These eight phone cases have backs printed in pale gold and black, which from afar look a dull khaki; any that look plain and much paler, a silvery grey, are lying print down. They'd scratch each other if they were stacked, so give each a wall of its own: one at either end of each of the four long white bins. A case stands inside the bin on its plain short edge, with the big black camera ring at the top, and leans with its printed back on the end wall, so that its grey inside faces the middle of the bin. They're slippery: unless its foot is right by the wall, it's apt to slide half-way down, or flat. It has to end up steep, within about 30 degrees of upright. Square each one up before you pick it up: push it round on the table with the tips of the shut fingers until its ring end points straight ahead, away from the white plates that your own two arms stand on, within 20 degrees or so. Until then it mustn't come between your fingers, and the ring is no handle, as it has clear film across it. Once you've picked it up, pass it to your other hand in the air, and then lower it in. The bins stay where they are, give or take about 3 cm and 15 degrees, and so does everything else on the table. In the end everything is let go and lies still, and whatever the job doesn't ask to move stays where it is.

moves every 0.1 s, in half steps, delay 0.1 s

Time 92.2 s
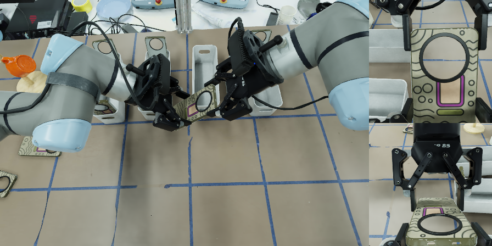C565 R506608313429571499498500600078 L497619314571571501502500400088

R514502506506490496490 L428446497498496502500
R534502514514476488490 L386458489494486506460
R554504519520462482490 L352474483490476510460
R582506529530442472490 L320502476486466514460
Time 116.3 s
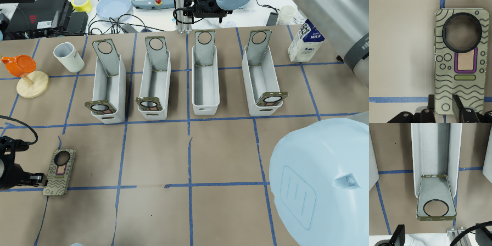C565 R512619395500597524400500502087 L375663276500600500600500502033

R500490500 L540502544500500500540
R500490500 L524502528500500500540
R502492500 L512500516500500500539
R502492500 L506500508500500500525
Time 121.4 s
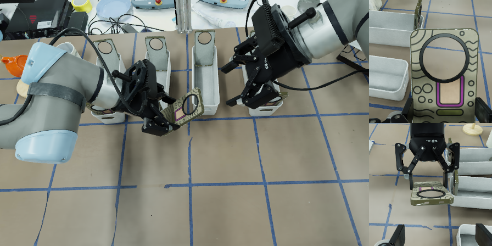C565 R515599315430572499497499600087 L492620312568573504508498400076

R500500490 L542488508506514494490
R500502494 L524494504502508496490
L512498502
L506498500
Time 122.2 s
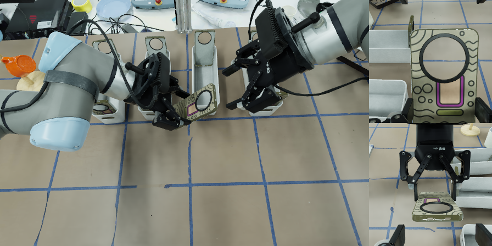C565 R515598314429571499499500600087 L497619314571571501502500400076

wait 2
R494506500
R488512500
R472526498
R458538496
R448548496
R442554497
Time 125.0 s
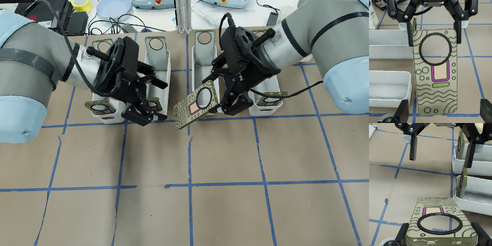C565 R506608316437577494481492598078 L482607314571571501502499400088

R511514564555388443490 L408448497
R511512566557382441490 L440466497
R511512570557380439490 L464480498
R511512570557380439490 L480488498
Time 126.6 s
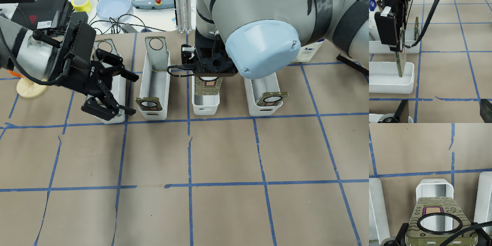C565 R510612337500599514400499503078 L468599313571571501502500400088

hold
R500514500
R500526500
R500556500
R500582500
R500604498
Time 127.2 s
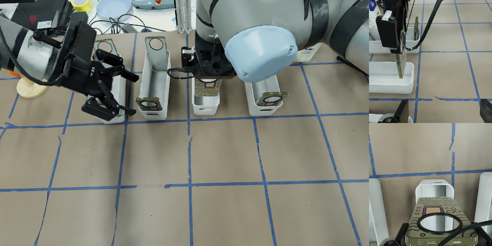C565 R510615337500599514400499503078 L468599313571571501502500400088

R500618498
R500620498
R500618498
R500598498
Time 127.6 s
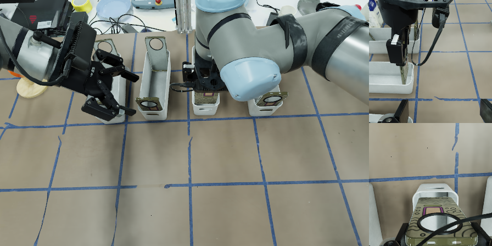C565 R510630337499599514400499502078 L468599313571571501502500400088

R500580498
R500554500
R500534500
R500520500500502498514
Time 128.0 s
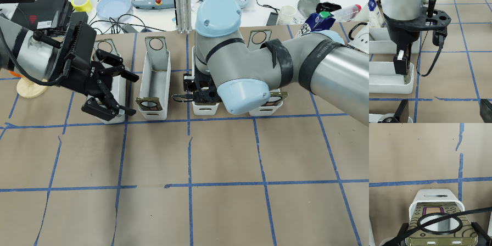C565 R510639337499599514400499502078 L468599313571571501502500400088

R500512500500502498510
R500508500500502498510
R500506500500500500510
R500492498500500500510
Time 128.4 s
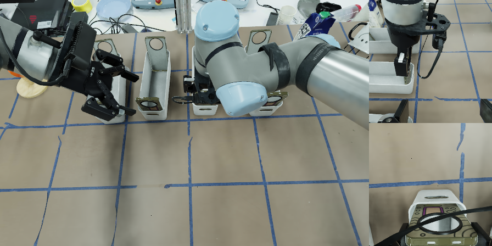C565 R510640337500599514400500503087 L468599313571571501502500400088

R500478496
R500444494
R500412490
R500384502
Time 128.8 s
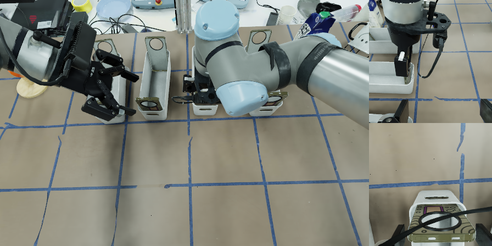C565 R510638336500599513400500503087 L468599313571571501502500400088

R500368514
R500382520
R500400522
R500430516
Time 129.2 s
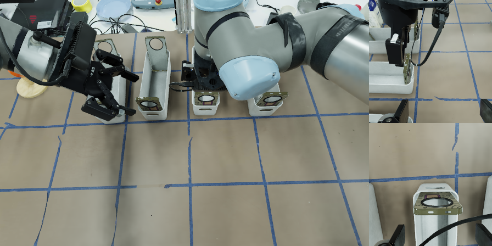C565 R510624337500599513400500503087 L468599313571571501502500400088

R500454510
R500472506
R502484504
R502490502
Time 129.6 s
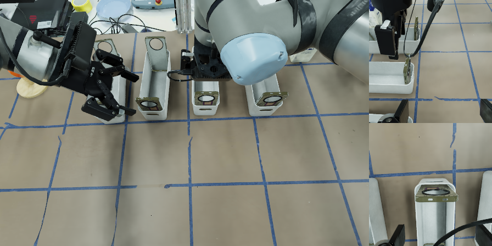C565 R510618339500599513400500503087 L468599313571571501502500400088

hold
hold
hold
R500504498
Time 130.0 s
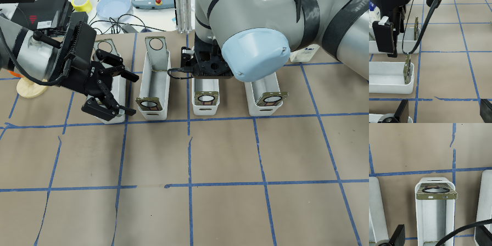C565 R510617339500599514400500503087 L468599313571571501502500400088

R500504498
R500506498
R500504500
R500504500
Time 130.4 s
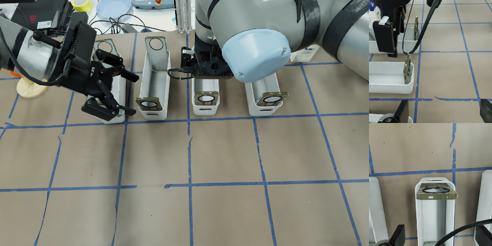C565 R510617339500599514400500503087 L468599313571571501502500400088

hold
hold
hold
hold
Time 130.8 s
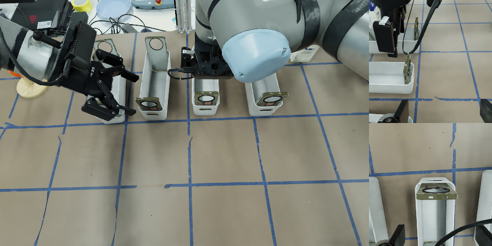C565 R510617339500599514400500503087 L468599313571571501502500400088

hold
hold
hold
hold
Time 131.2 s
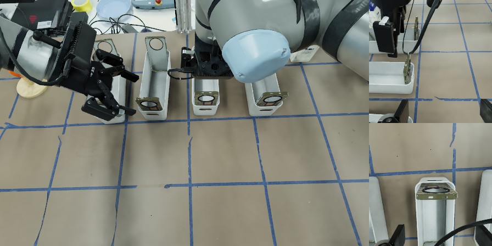C565 R510617339500599514400500503087 L468599313571571501502500400088

done
